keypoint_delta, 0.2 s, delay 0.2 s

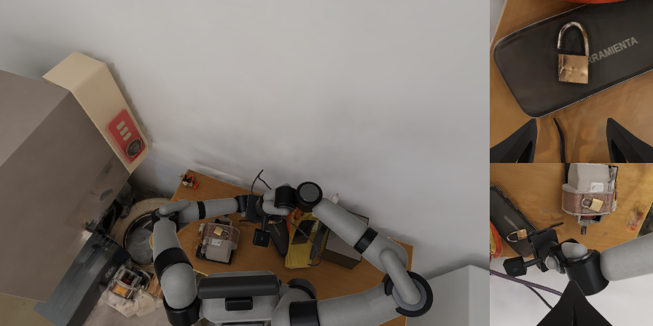R 19 882 340, -24 97 9, -96 -25 11, 0. L 55 1235 481, 33 94 9, 4 8 -100, 51. Camera 1366, -2 85 52, 100 2 0

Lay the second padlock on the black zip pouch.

done
